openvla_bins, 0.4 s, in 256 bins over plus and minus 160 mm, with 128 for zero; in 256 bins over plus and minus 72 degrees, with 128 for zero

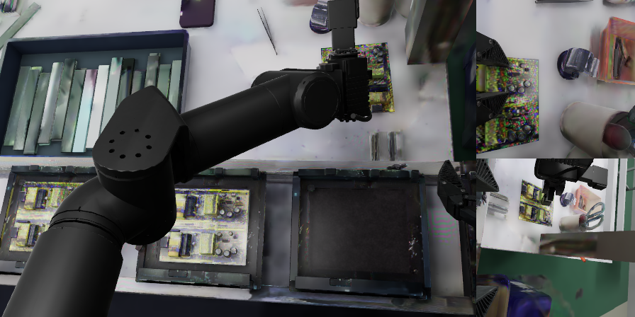R 338 -7 635, 3 -57 82, 98 -15 -14, 108. L 194 -170 918, 15 -27 95, 98 -5 -17, 36. Camera 860, -17 -31 -93

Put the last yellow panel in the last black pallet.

128 128 128 128 128 128 255 125 128 116 128 128 128 0
